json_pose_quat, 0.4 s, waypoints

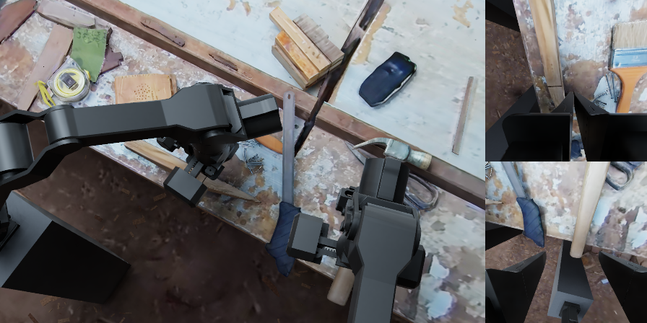R 278 -215 133, 0 1 -100, 32 -95 -1, 68. L 304 49 59, -1 0 -100, 100 -1 -1, 0. Camera 105 -142 1040, 22 15 -96, 56 -83 0
{"right": {"position": [0.278, -0.215, 0.133], "rotation": [0.005, -0.987, -0.161, -0.002], "gripper": 0.068}, "left": {"position": [0.304, 0.049, 0.059], "rotation": [0.004, -0.711, -0.704, 0.003], "gripper": 0.000}}

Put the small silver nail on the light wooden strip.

{"left": {"position": [0.277, 0.078, 0.054], "rotation": [0.002, -0.668, -0.744, 0.006]}}
